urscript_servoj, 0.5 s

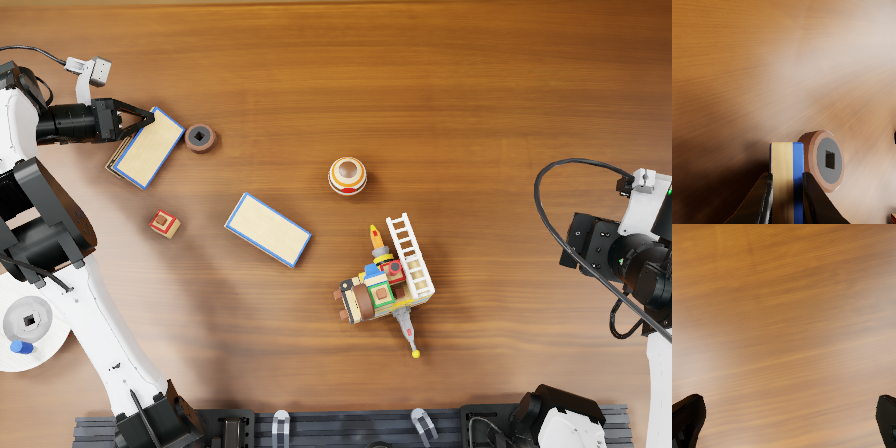R joints -19 57 55 -58 -2 -5, 234 -321 196, 48 -12 -87, -25 -97 0, 85. L joints 28 153 130 -72 59 41, 501 344 52, 35 -79 -51, -35 -61 71, 15. Camera 33 30 903, 31 0 -95, -2 -100 0
servoj([-0.3362, 0.9946, 0.9579, -1.0042, -0.0280, -0.0796]) # right
rq_move(28) # right
servoj([0.4946, 2.6737, 2.2609, -1.2516, 1.0223, 0.7099]) # left
rq_move(214) # left

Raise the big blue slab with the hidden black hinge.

rq_move(26) # right
servoj([0.4953, 2.6906, 2.2772, -1.2604, 1.0273, 0.7193]) # left
rq_move(243) # left
